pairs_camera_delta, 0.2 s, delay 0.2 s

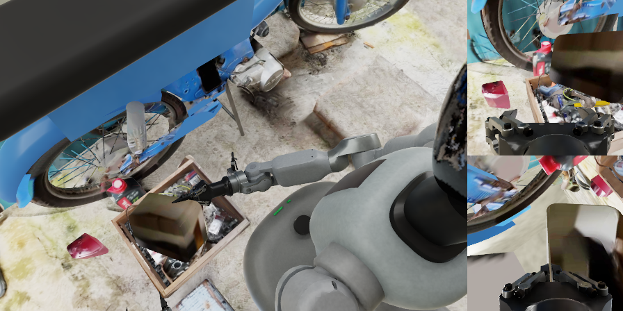R -190 152 981, -93 27 -26, 10 86 50, 3. L -259 419 871, -35 -45 83, 91 -38 17, 97. Camera 1281, 0 -40 -92

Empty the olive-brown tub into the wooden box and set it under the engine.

R: position x=+55 y=-38 z=+10 rotation rx=+20.9 ry=+1.6 rz=-4.7 grip=-3 | L: position x=+0 y=+0 z=+0
